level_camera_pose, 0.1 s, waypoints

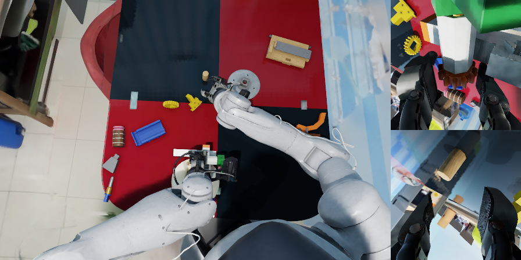R 56 915 393, -23 71 66, -41 55 -73, 52. L 2 840 90, 1 86 50, -3 50 -86, 41. Camera 994, 0 97 22, 100 0 0
R514729348477571566459555427052 L501710272501586550497550414041

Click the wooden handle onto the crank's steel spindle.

R512727351478575563454549426052 L500710272501586550497550414001
